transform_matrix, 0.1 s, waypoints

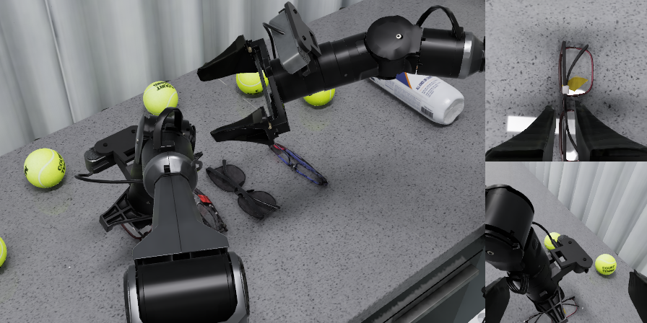R 331 35 267, 52 80 -31, 86 -47 22, 100. L 395 135 61, 40 3 -92, 4 -100 -2, 16. Camera -174 404 724, 58 -47 -67, -63 -78 0
right matrix: -0.027 0.855 0.518 0.331 0.377 -0.471 0.798 0.035 0.926 0.216 -0.310 0.267; gripper: 0.100
left matrix: 0.918 0.038 0.396 0.395 0.028 -0.999 0.031 0.135 0.397 -0.017 -0.918 0.061; gripper: 0.016

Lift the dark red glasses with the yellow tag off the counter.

right matrix: -0.024 0.850 0.526 0.331 0.374 -0.480 0.793 0.035 0.927 0.216 -0.307 0.266
left matrix: 0.919 0.041 0.391 0.415 0.031 -0.999 0.032 0.135 0.392 -0.018 -0.920 0.056
